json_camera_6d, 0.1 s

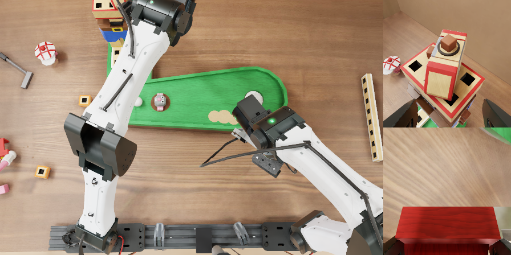R 221 65 816, 36 20 91, 56 -83 -3, 66. L -137 -282 731, -61 -44 66, 71 -68 20, 56. Camera 907, -1 -28 -96
{"right": {"position": [0.221, 0.065, 0.816], "rotation": [-0.748, -0.522, 0.409, 0.560, -0.828, -0.033], "gripper": 0.066}, "left": {"position": [-0.137, -0.282, 0.731], "rotation": [-0.358, -0.588, -0.726, 0.708, -0.677, 0.199], "gripper": 0.056}}

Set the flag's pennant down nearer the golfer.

{"right": {"position": [0.189, 0.088, 0.827], "rotation": [-0.795, -0.372, 0.479, 0.463, -0.883, 0.083], "gripper": 0.053}, "left": {"position": [-0.137, -0.282, 0.731], "rotation": [-0.358, -0.586, -0.727, 0.708, -0.678, 0.197], "gripper": 0.056}}
